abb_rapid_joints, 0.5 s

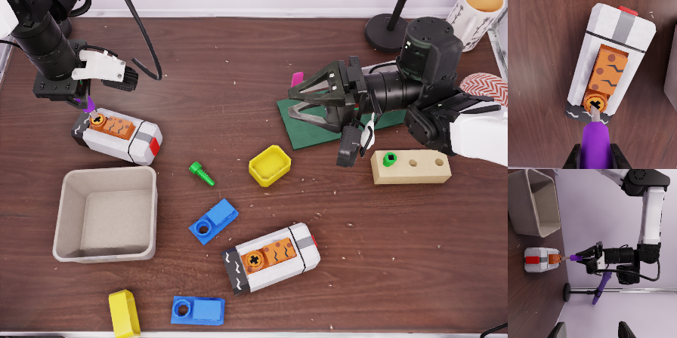R joints 25 108 66 29 -70 -100, 340 -63 233, -10 99 -9, 3 9 100, 41. L joints -15 124 118 -83 0 76, 409 295 146, 3 -1 -100, -100 0 -3, 22. Camera 3 0 723, 43 0 -90, 0 -100 0
T_ROB_R: MoveAbsJ [25.2,108.1,65.9,29.4,-69.7,-99.8], vmax, fine, tool0;
T_ROB_R: g_MoveTo 40.6;
T_ROB_L: MoveAbsJ [-14.7,123.6,118.3,-82.7,-0.1,75.6], vmax, fine, tool0;
T_ROB_L: g_MoveTo 21.7;

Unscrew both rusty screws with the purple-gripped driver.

T_ROB_R: g_MoveTo 40.9;
T_ROB_L: MoveAbsJ [-14.4,125.1,118.8,-82.8,0.1,75.7], vmax, fine, tool0;
T_ROB_L: g_MoveTo 0.0;
